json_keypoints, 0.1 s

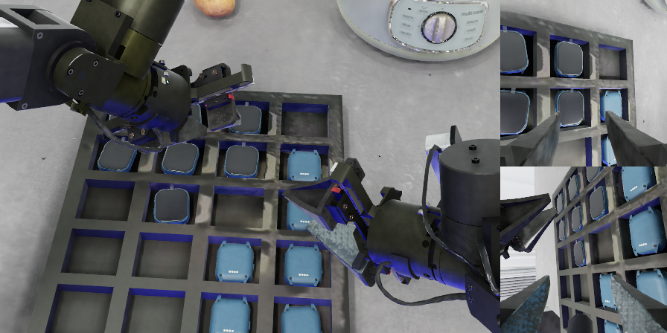R 298 -27 111, 38 81 -44, -3 -47 -88, 52. L 391 82 106, 46 -41 -79, 10 -86 51, 42. Camera -34 -38 625, 58 11 -80, 19 -98 0
{"right": {"points": [252.2, -124.3, 164.1, 299.0, -10.1, 142.6, 296.7, -43.8, 79.0]}, "left": {"points": [335.4, 130.7, 200.7, 393.8, 54.9, 122.0, 387.5, 108.1, 90.5]}}

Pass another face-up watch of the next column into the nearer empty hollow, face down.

{"right": {"points": [265.9, -157.7, 160.4, 315.0, -43.7, 177.1, 314.4, -55.8, 106.2]}, "left": {"points": [348.3, 86.7, 193.4, 405.0, 42.0, 92.7, 396.4, 102.3, 80.3]}}
